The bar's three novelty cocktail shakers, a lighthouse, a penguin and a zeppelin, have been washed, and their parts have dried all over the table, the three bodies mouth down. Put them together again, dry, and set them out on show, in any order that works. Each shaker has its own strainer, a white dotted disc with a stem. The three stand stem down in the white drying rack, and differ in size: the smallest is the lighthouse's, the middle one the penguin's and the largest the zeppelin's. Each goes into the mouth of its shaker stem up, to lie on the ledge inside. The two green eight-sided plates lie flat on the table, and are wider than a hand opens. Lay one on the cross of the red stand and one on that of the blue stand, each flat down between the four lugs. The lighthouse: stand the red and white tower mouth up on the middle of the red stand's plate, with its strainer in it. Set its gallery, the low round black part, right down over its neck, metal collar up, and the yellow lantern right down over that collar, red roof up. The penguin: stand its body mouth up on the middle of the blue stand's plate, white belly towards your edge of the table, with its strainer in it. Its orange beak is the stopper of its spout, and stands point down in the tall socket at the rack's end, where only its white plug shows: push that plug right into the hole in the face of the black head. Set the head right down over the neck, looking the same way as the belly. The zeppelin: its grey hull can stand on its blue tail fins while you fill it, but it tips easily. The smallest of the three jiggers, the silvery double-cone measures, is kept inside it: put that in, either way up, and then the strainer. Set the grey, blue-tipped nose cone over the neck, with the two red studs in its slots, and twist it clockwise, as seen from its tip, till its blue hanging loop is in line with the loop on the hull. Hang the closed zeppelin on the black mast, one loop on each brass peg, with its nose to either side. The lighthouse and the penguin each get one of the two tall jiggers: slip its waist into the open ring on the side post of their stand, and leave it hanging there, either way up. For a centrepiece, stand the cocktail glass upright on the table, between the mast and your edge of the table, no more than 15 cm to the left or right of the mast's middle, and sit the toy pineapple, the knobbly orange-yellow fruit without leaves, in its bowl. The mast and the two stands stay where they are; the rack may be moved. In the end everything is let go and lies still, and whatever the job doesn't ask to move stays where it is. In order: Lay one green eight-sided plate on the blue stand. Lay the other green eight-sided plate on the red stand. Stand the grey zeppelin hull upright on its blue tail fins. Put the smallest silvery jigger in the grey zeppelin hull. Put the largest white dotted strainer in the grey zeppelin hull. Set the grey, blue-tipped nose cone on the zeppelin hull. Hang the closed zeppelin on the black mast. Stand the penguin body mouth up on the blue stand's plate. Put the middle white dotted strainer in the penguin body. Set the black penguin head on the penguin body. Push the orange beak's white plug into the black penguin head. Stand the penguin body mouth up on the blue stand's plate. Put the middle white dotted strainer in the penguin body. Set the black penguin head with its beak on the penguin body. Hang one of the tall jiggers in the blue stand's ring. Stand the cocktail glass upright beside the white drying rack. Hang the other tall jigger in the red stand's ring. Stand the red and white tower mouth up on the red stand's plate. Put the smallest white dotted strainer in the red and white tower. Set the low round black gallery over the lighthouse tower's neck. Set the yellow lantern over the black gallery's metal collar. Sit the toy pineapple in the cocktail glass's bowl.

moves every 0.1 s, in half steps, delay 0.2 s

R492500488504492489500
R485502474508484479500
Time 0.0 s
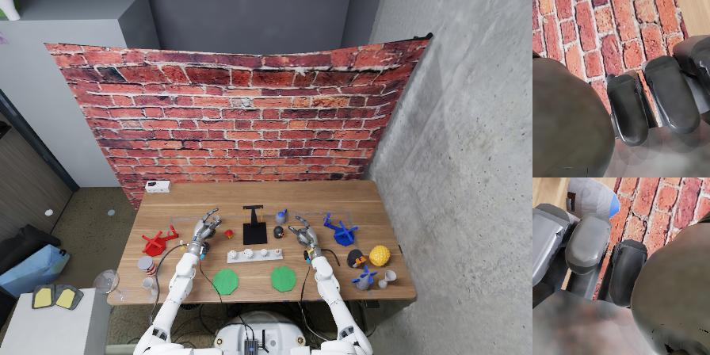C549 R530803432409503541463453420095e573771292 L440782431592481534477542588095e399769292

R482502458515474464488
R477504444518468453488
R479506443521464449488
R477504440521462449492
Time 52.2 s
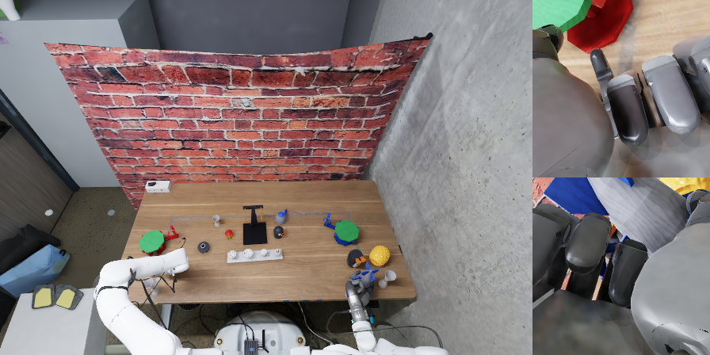C549 R612809366576482563564501423055e613726271 L361815400445511583513599496031e379707327

R500504492
R499502496
hold
hold
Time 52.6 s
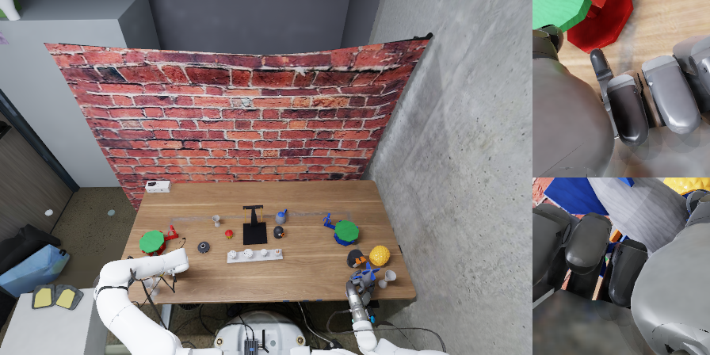C549 R612809365576483563564500423055e613725269 L361815400445511583513599496031e379707327

hold
hold
R481500502505508515490
R464500505509516528490
R434496513512526549490
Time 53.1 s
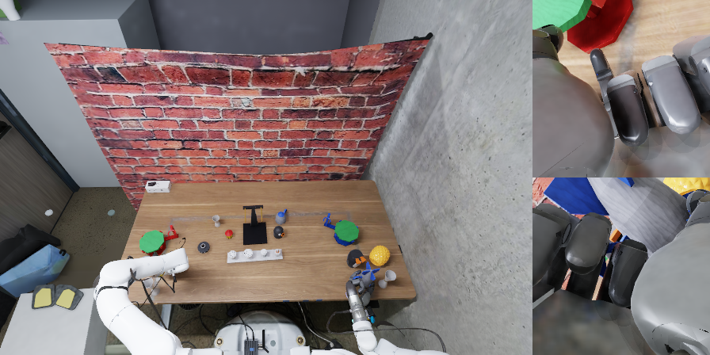C549 R611809365578485561562503422055e613727269 L361815400445511583513599496031e379707327

R420492520513534566490
R409490535513534574490
R412490543510534573490e468576475
R406492552504530572490e464572485
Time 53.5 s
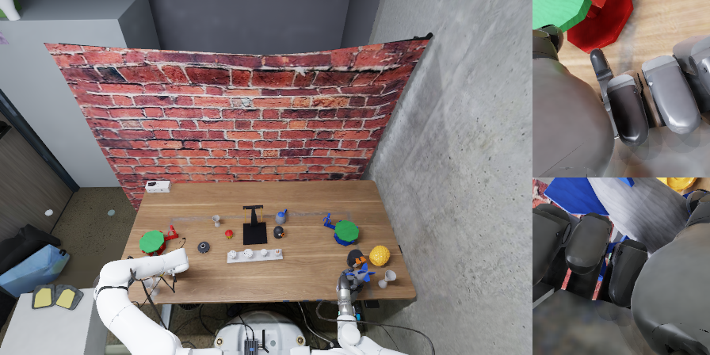C549 R598810367589517542536529411055e610736266 L361815400445511583513599496031e379707327

R401496553499526575490
R392498558495516575490
R388494559494510570490
R389494553491502564490
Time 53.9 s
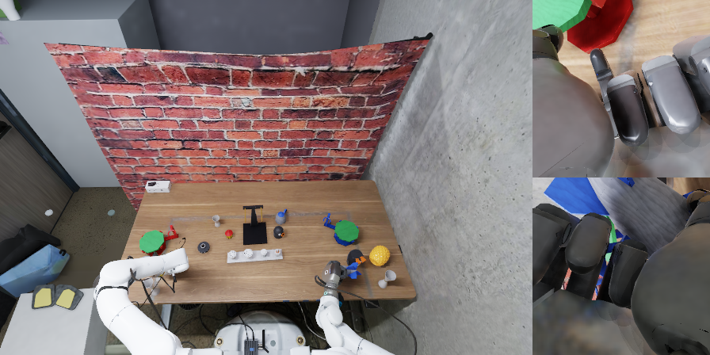C549 R578813376574563523500535406055e604748265 L361815400445511583513599496031e379707327

R388492551492496560490
R387488544495490556490
R388486538499486553490
R390482529502482551490
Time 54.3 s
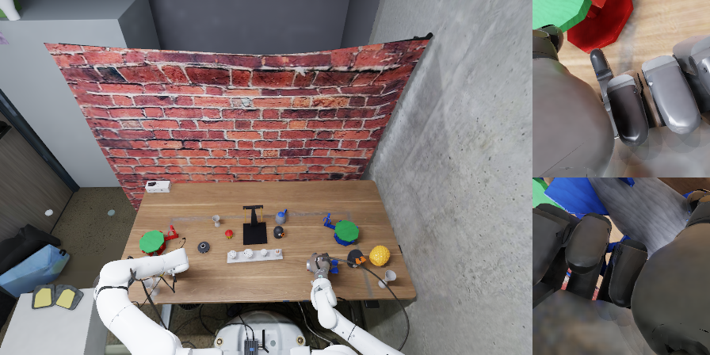C549 R555814384539591516488523403055e600753269 L361815400445511583513599496031e379707327

R391480523504480550490
R395476513506480552490
R395476505507482557490
R399472494510484561490
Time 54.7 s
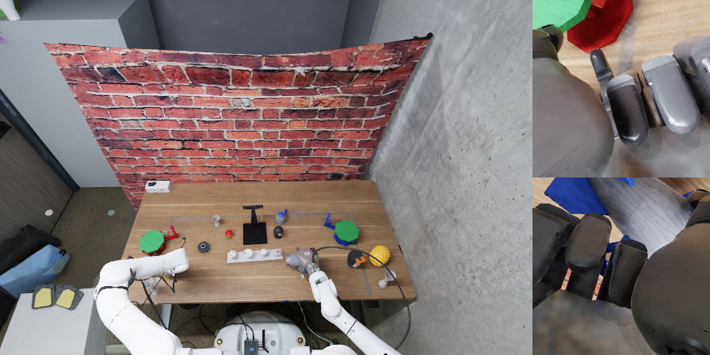C549 R531811388499598521494521402055e597757268 L361815400445511583513599496031e379707327

R401474484509488567490
R408480473506494573490
R411486467505498577490
R413496464500504580490
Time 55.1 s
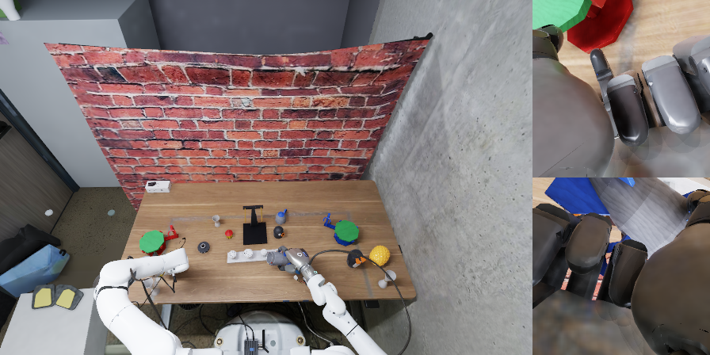C549 R509803385452584525493525403055e591763263 L361815400445511583513599496031e379707327

R412508462494508578490
R409522457490514578490
R408530453486516577490
R423534458486512560490e411536498
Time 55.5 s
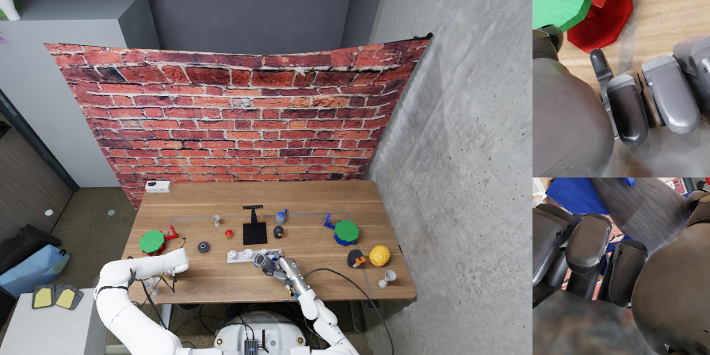C549 R492802379416545530475516405055e576772258 L361815400445511583513599496031e379707327

R440530465487510544490e430522504
R468514485493506523490
R483506492498500508490
R500496502
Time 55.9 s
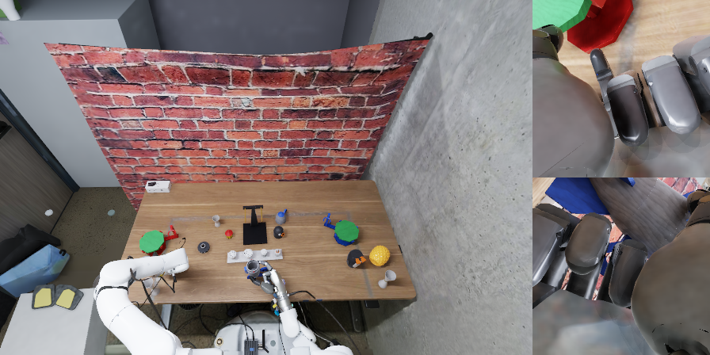C549 R481808371408519534465498406055e562778257 L361815400445511583513599496031e379707327

R498496502
R498496502
R498496500
hold
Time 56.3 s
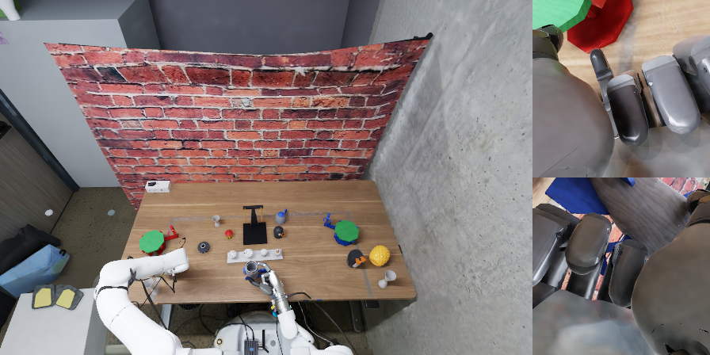C549 R481807372408518534465498406055e561778258 L361815400445511583513599496031e379707327

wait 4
R500506500
R500512498
R500514498
R500514498
R500514498502500500490
R500514498
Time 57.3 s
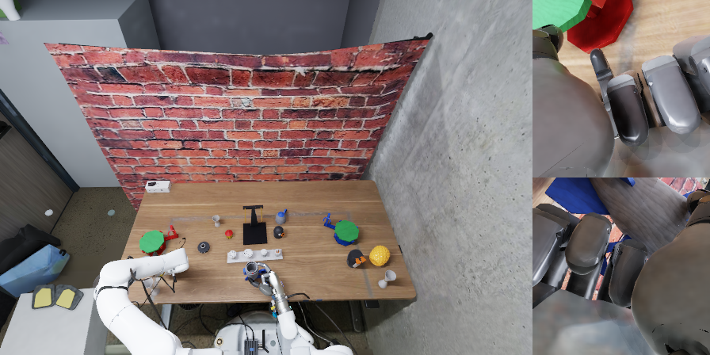C549 R481809371408517534465498406055e560778259 L361815400445511583513599496031e379707327

R498512500
R498508500
R498508500
R500510500
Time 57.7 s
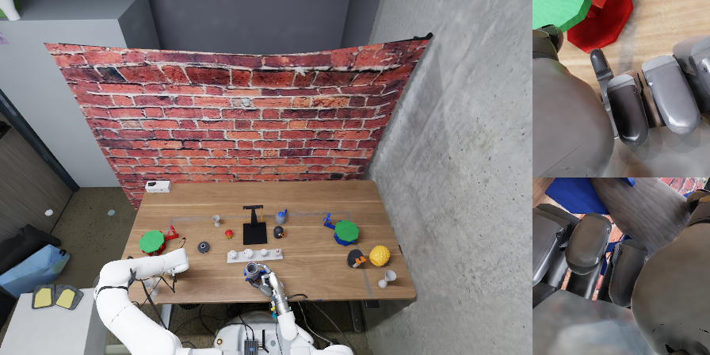C549 R481811371408517534465498406055e559779260 L361815400445511583513599496031e379707327

R500506500500498498528
R500504500500500498528
R500502500500500500521
R498504498
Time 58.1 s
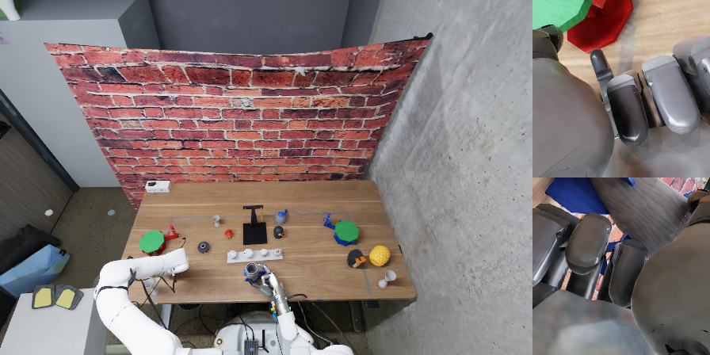C549 R481811372408517534465499406073e559779261 L361815400445511583513599496031e379707327

R500506498
R500506498
R500506500
R500506500
hold
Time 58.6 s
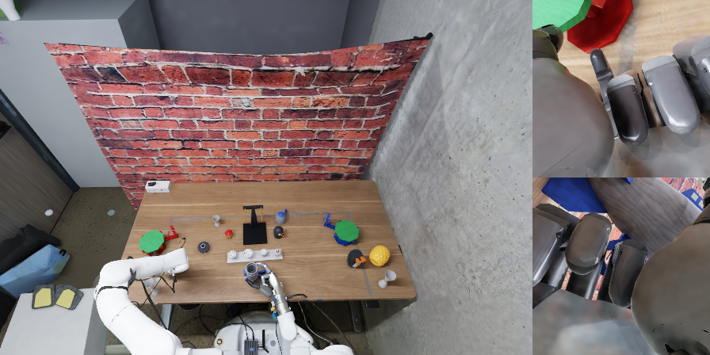C549 R481811371407516534465499406076e559779261 L361815400445511583513599496031e379707327

hold
hold
R522494490 L518498512503500496500
R546490483 L538496526505500495500
R563490480 L572492547508500489500
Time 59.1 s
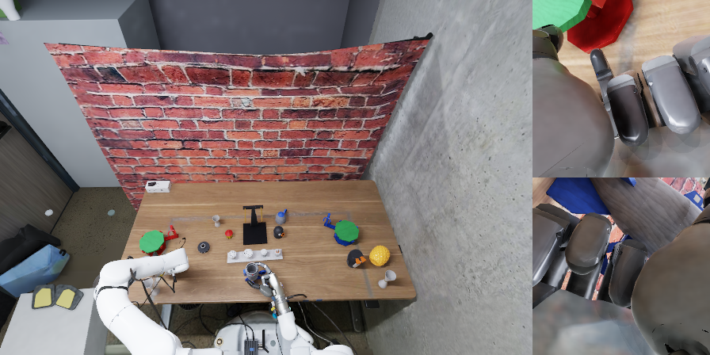C549 R481811371407517534465499406076e560779260 L362815400445511582514599496031e380707327

R562490478 L592490558509498484500
R538494485 L602484562512496480506
R516498493 L602480562513494478506
L600476561513490474505e533492527
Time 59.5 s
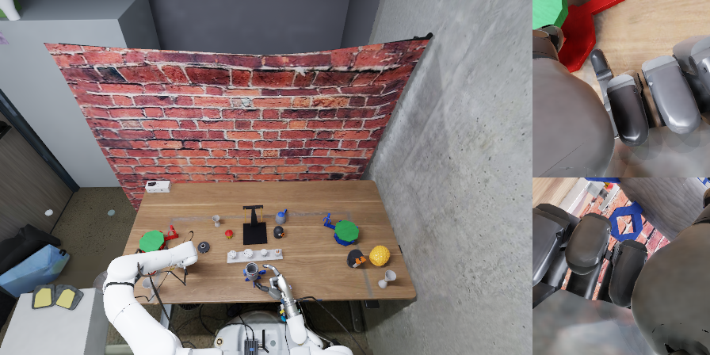C549 R492810367408517534465498406076e566776256 L379813410444511582524597503034e385708332

L598470561516488471500e532490525
L593462564517484467500
L593462564516482462500
L597470565517476457506
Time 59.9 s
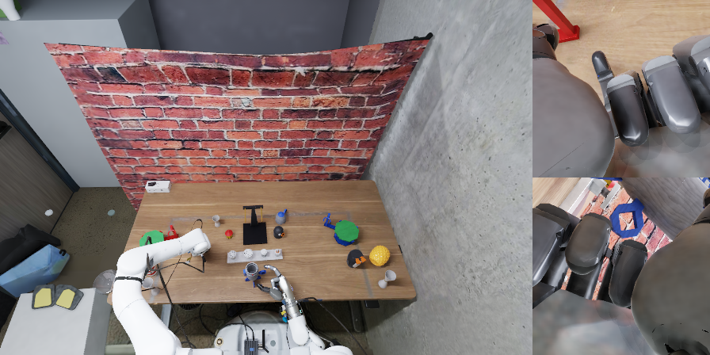C549 R492810367407517534465498406076e567776256 L399808422440515578542589515038e391708337

L597478563516472450506
L592484560516466442506
L584486558515460438500
L565492554511456437506
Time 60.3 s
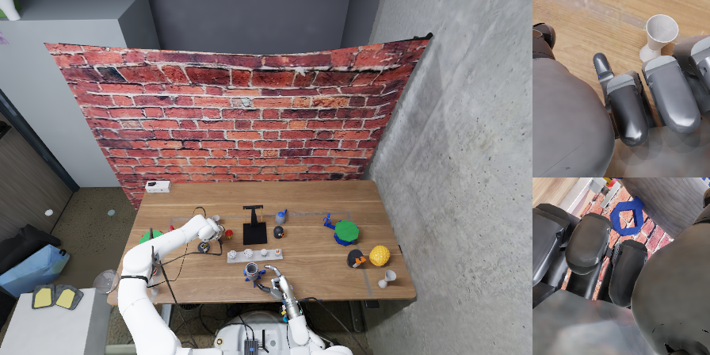C549 R492810367408517534465499406076e567776256 L419803434433530568566566535044e395710339

L551498549509454436505
L524504542507450438505
L512510533505450438500
L494514527500448439505
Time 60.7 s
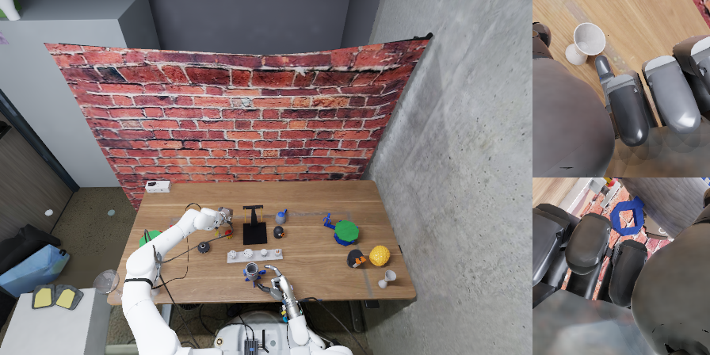C549 R492810367408517534465499406076e567776256 L431802445434557549573530562051e396716339

L483514523498448440500
L476514520498448440500
L469514514496448440500
L460518508494448442500
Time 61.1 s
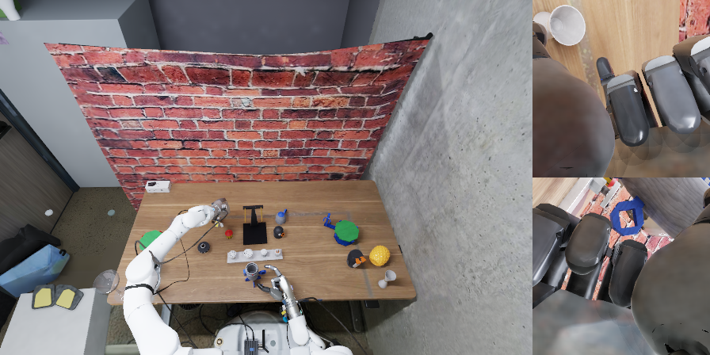C549 R492809367408517534465499406076e567776256 L431803450452583528552502585055e394723335

L456516507494448440500
L456522503492450439500
L455530499492452439500
L466540495492452437500
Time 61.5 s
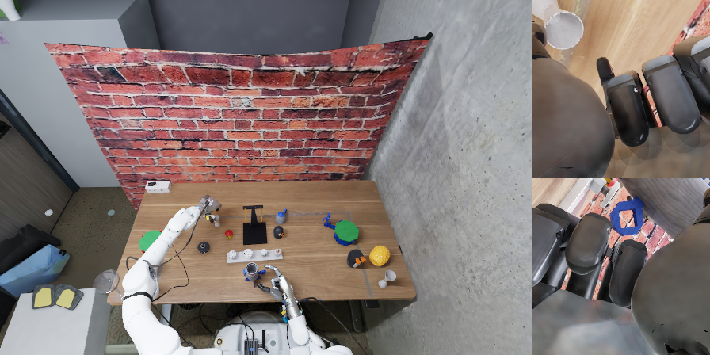C549 R492809367408517534465499406076e567776256 L425806452487598511516491598055e392731330

L473550490490454437500
L486550489492464451500
L496544489493474464500
L501522494496486481500
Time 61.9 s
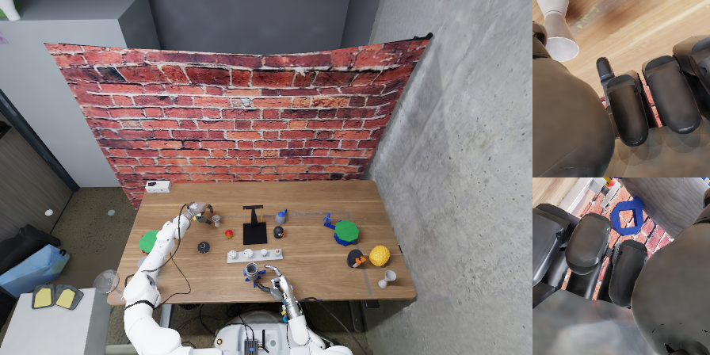C549 R493809367408517534465499406076e567776256 L420814451526596507482497598055e392739326

L496510497499496494500
hold
hold
hold
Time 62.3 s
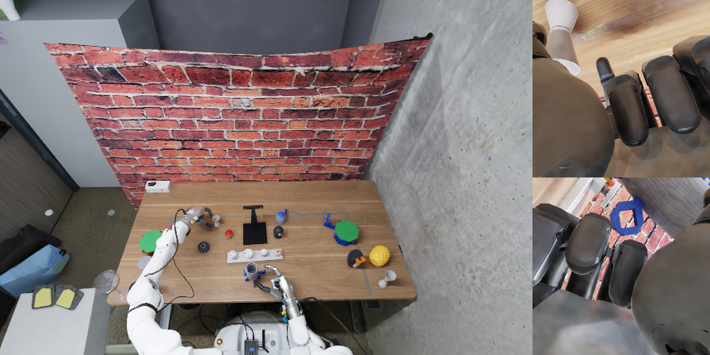C549 R493809367408517534465499406076e567776256 L420817450534594508476501597055e393742325

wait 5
L517498506
L533496509
L539496508
L531498506
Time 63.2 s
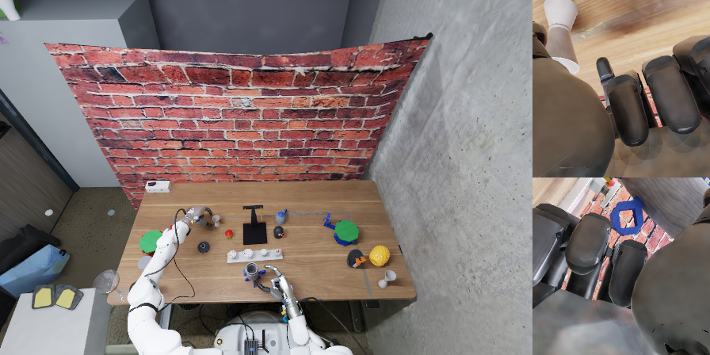C549 R493809367408517534465499406076e567776256 L423816451534594508476500597055e394742325

L518502504
L512502500
L506502499500500502460
L504502499500500502460
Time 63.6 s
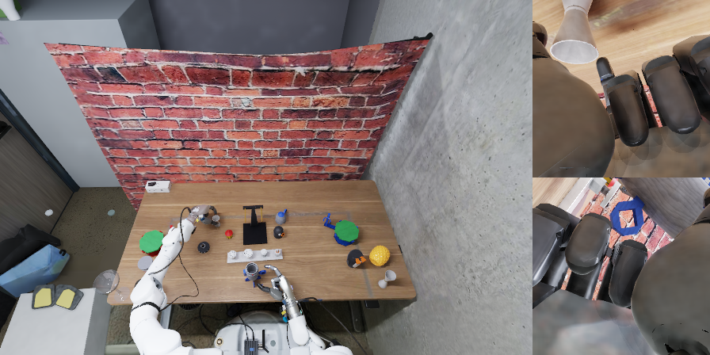C549 R493809367408517534465499406076e567776256 L427816453534594508476500597055e395743326

L501504496500500502468
L499506496500500502468
L496504497500500500468
L496498497
